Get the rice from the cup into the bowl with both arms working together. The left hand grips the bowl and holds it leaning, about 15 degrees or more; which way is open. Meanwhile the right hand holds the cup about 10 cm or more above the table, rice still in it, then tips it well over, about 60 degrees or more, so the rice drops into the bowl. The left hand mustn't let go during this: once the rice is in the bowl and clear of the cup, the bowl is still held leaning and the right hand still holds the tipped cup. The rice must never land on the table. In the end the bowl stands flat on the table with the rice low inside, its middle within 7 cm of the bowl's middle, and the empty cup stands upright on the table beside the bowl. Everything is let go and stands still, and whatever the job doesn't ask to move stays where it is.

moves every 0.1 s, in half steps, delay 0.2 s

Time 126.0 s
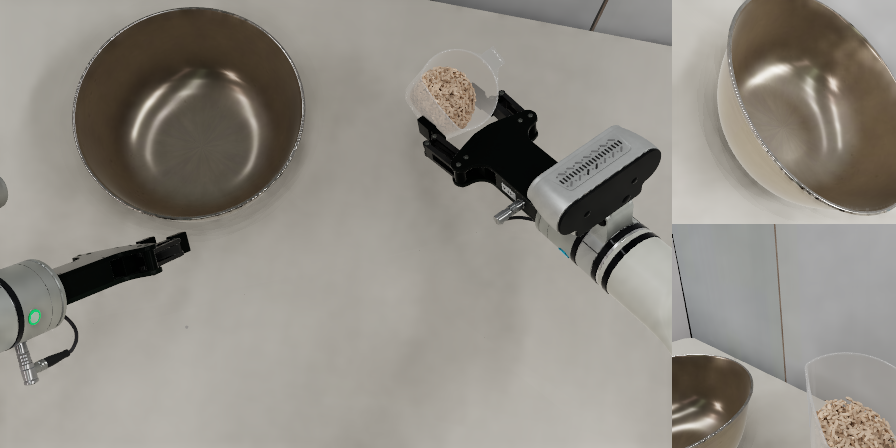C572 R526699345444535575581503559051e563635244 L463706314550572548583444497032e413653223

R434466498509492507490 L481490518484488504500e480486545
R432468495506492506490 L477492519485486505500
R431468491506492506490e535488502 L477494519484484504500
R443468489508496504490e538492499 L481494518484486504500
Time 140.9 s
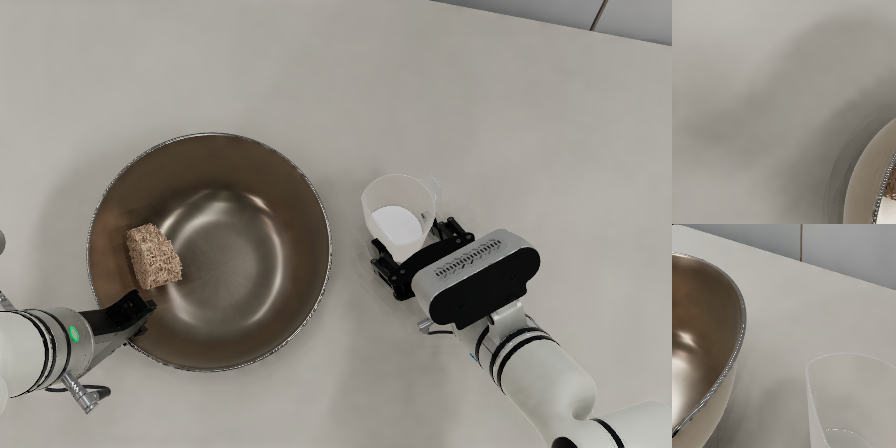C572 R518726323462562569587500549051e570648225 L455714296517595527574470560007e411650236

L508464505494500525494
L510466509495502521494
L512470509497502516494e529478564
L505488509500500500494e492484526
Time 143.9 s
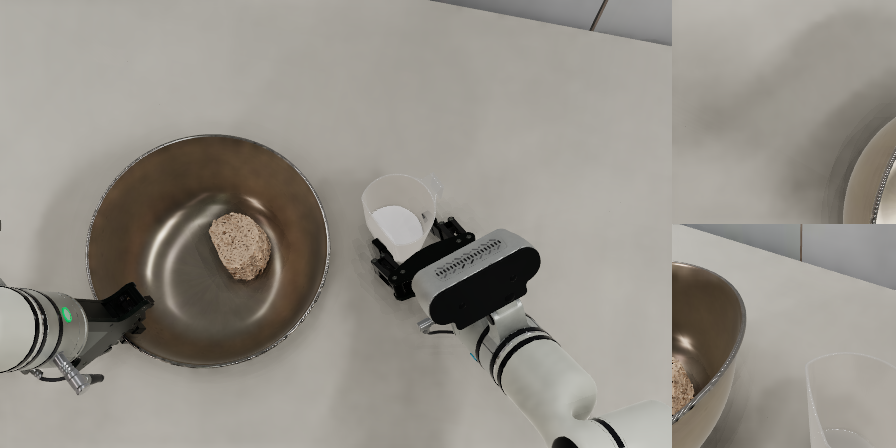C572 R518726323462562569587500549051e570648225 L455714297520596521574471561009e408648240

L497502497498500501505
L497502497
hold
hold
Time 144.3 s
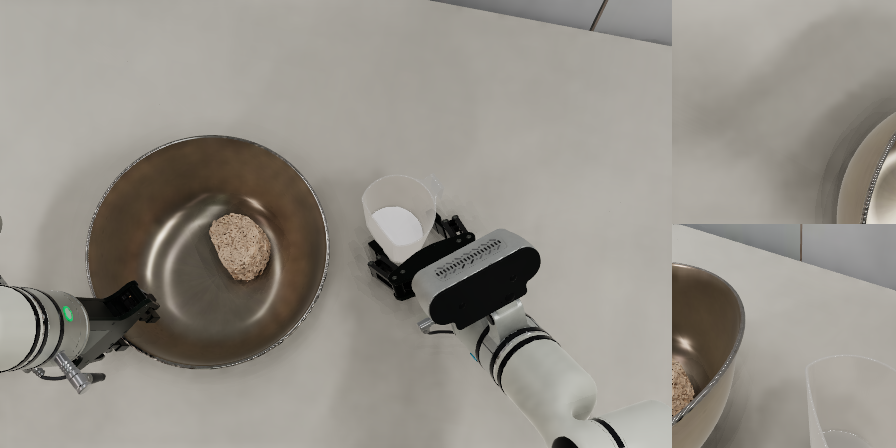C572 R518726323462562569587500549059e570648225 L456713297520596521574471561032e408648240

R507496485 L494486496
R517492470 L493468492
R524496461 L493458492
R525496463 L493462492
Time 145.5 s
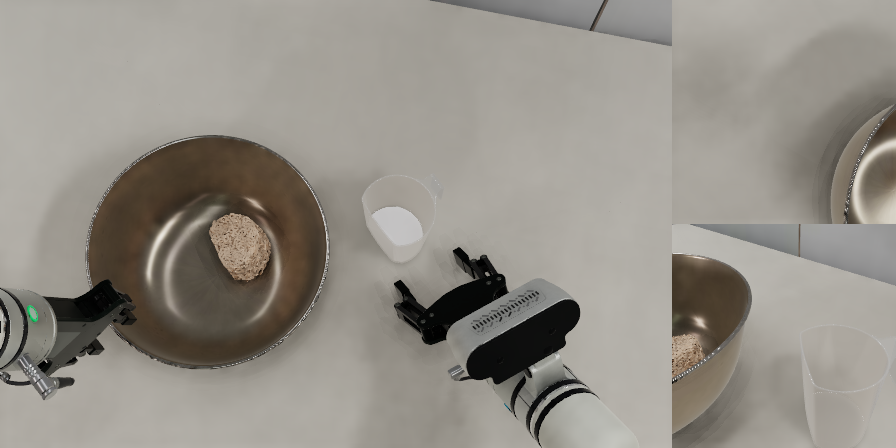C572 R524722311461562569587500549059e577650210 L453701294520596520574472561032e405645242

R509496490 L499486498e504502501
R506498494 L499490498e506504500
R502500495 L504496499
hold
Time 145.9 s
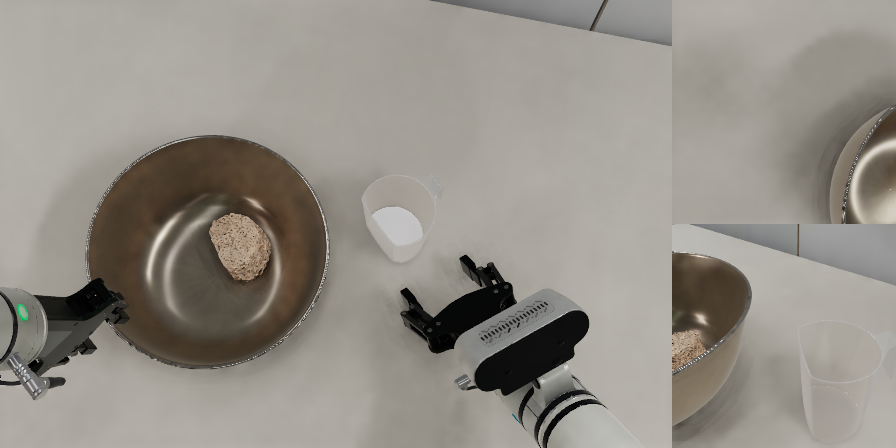C572 R526722310462562569587499549059e578650209 L452699294520596520574472561032e405645243

hold
hold
hold
hold
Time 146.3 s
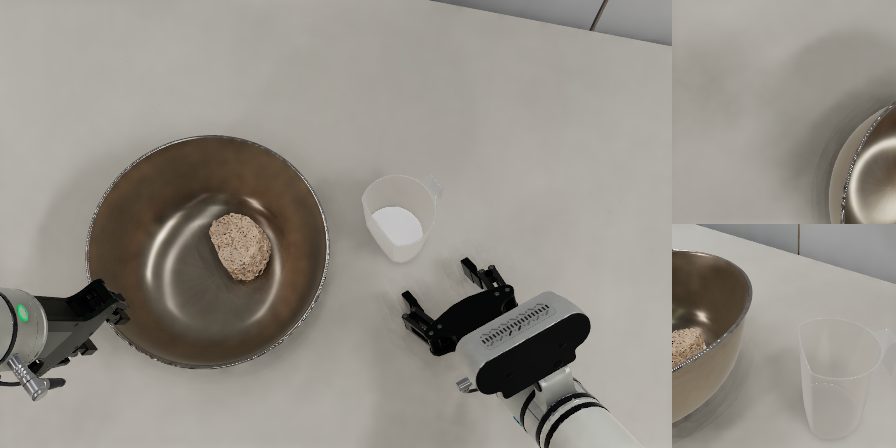C572 R526722309462562569587499549059e579650208 L452699293520596520574472561032e405645243

hold
hold
hold
hold
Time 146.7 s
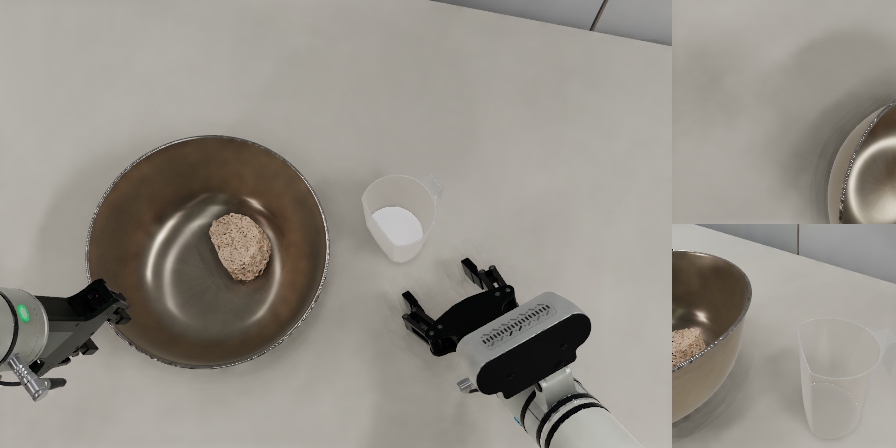C572 R526722309462562569587499549059e579650208 L452699293520596520574472561032e406645243

hold
hold
hold
hold
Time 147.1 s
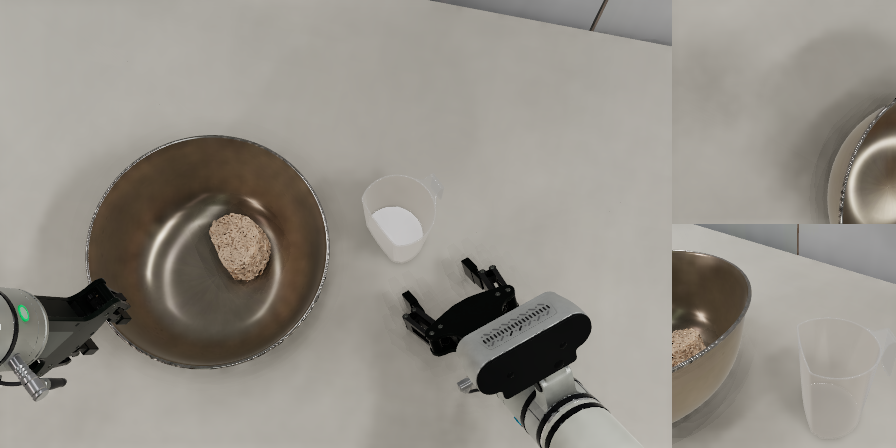C572 R526722309462562569587499549059e579650208 L452699293520596520574472561032e406645243

hold
hold
hold
hold
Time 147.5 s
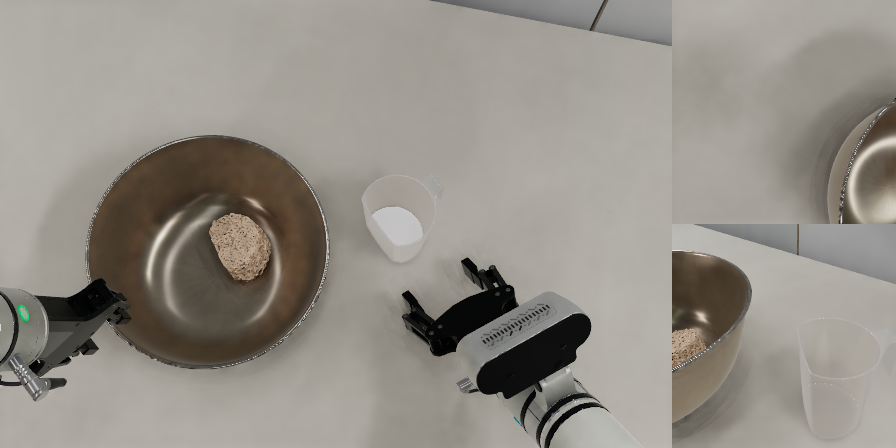C572 R526722309462562569587500549059e579650208 L452699293520596520574472561032e406645243

done
